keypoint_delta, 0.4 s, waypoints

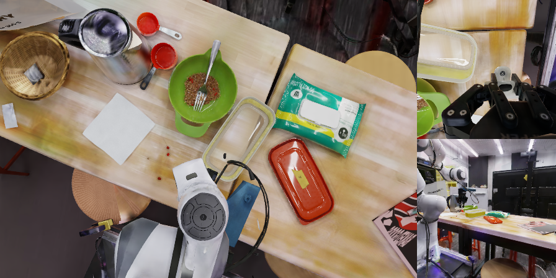R -19 867 -101, -4 100 0, -42 -2 -91, 32. Camera 991, 0 100 4, 100 0 0

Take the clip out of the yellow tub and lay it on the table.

R490571473496499471523501528
